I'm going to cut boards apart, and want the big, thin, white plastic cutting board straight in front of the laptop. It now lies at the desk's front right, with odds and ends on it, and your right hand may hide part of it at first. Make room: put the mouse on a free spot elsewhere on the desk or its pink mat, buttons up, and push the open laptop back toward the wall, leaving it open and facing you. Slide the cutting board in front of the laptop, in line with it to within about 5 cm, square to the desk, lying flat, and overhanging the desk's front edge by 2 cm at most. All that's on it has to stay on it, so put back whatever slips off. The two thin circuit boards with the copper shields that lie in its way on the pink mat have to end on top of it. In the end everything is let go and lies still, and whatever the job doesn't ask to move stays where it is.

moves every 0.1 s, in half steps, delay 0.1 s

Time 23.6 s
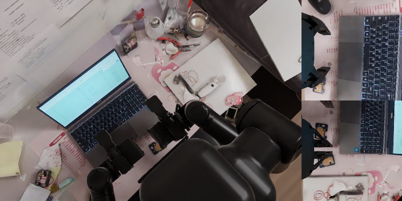C580 R517799273493599509578500563014e591734243 L476806239498600501576500565104e477737163

Re503502511 L503502503
Re505502513
hold
hold
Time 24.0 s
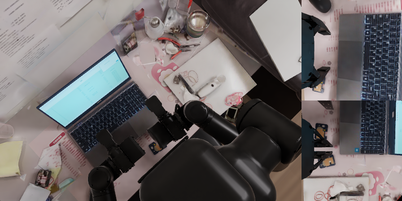C580 R516800272493599508578500562014e591734245 L476807240499600501576500565104e477737164

hold
R494516506 L494512506
R489532512 L489526512
R488524516e502506547 L485522513
R486512514e505504552 L486512512e473496513
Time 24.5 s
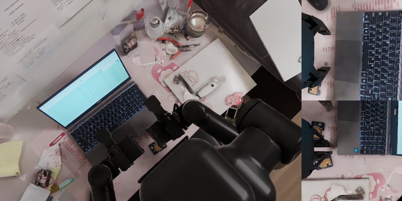C580 R514804274493599508579501562014e591735248 L475810242499600501576500565104e475737166

R489506514 L489504512e473494508
R490502510 L490500507
R490500510500498500500e502502538 L496500507
R492500509e505500547 L494500506500498500500
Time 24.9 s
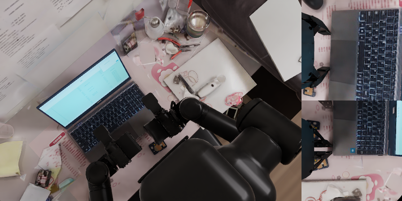C580 R512804276493599507578501562014e591736254 L473811243499600501576500565104e472736168

R492500511501496499500 L490500507
R489500512 L488498513e479494505
R486498517 L483498515501496501500e473494508
R485498519501498501500e497500541 L482498516
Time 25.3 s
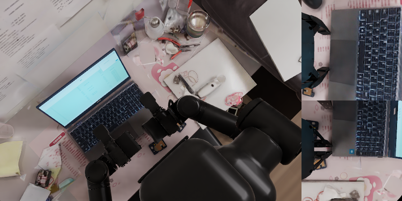C580 R511805278494600507577500564014e591736260 L472811245499600500575500566105e470736169

R485498519e497498547 L483498515501496501500
R483498520 L483498515
R483498520503498500500 L483498515
R483496520 L482496516501496501500
